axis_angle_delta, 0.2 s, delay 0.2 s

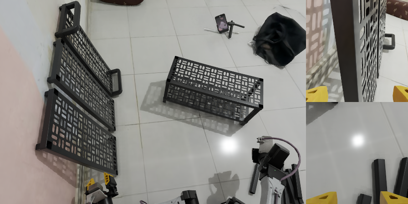R 253 -395 185, 58 -40 -71, -23 -92 33, 34. L 141 382 247, 93 34 -9, 36 -90 25, 53. Camera -13 204 1100, 52 -6 -85, -4 -100 5

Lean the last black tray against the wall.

right position: 0.0 0.0 0.0; rotation: -0.03 -0.88 0.47 0.1; gripper: 3.5
left position: -1.2 -0.1 -1.1; rotation: -0.39 0.06 0.92 6.4; gripper: 5.6
